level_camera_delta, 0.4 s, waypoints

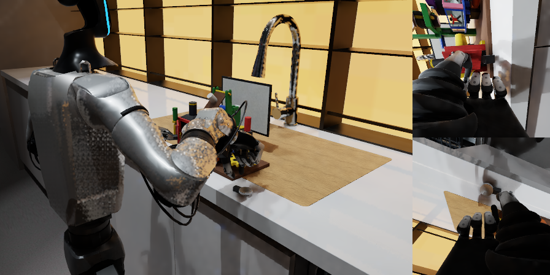R 69 333 707, -3 100 2, -67 -1 -75, 21, tips -5 -78 141, -4 -114 142, 3 -82 91, 19 -84 92, 32 -91 85. L -95 317 913, 100 0 -1, 1 22 98, 14, tips -1 88 136, -1 117 138, 6 89 85, 19 95 85, 32 100 78. Camera 378, 0 33 94, 100 0 0

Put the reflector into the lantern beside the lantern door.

R500500500500500500504t500499500i500501500 L493500501500519500486m500500500r500500500
